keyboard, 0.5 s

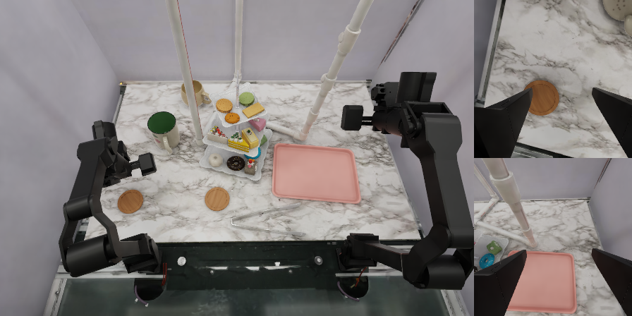R 360 543 439, 2 71 70, 100 -1 -3, 84. L -342 750 352, -6 98 19, 95 0 32, 77. Camera 850, 0 87 49, 100 0 0

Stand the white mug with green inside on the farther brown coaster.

R> z2 L> d17 r34 w129 i6 e5 j1 x27
